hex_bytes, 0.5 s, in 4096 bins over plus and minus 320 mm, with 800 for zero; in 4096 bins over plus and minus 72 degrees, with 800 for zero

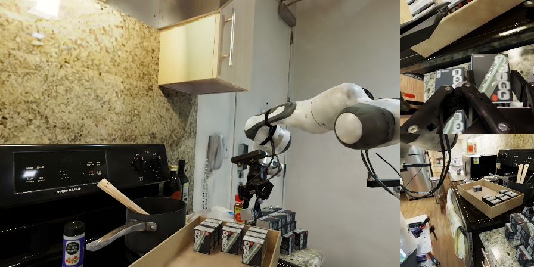R 188 248 840, -28 74 -62, -65 33 68, 48. Camera 325, 0 0 100, 100 -5 0

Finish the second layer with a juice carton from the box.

7FA8007FB802804801954
